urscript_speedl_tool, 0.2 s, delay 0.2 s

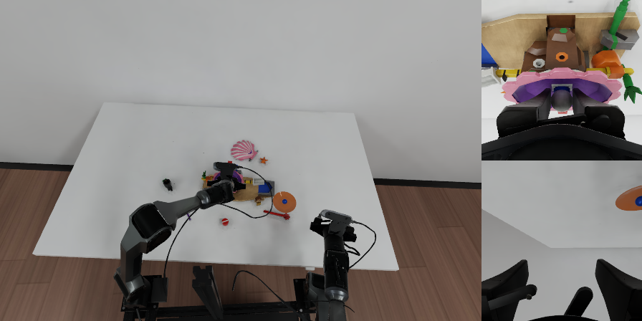R 342 878 359, 28 57 77, -95 5 30, 76. L -28 929 542, 4 78 63, -100 -1 7, 24. Camera 1053, 2 82 57, 100 -3 0

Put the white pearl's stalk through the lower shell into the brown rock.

speedl(in_tool([0.000, 0.000, 0.000, 0.00, 0.00, 0.00]), a=5) # right
rq_move(60) # right
speedl(in_tool([0.004, 0.001, 0.006, 0.00, 0.00, 0.00]), a=5) # left
rq_move(207) # left
